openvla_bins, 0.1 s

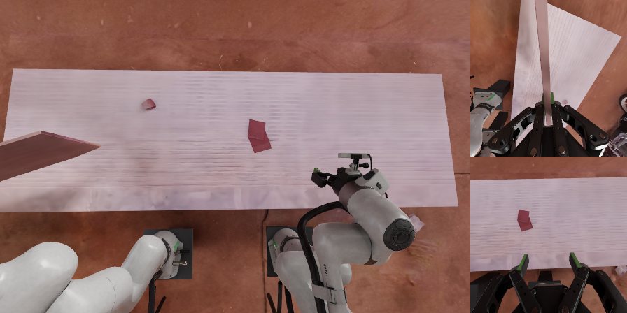R 329 48 767, -3 -34 94, 100 -2 3, 91. L -814 6 665, -1 5 100, -32 -95 4, 13. Camera 1132, 5 -13 -99

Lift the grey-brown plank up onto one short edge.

125 127 128 124 124 131 255 139 125 128 127 128 130 1
